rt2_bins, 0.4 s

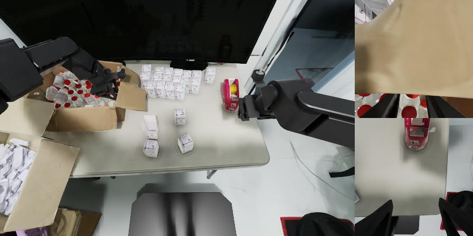R 485 -213 149, 26 1 -97, 7 -100 1, 65. L 625 277 77, 2 -31 -95, -100 -6 0, 35. Base. Camera 220 25 591, 49 0 -87, -1 -100 0

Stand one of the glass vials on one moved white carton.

0 128 128 128 128 128 128 84 127 128 120 128 129 128 161 128 128 128
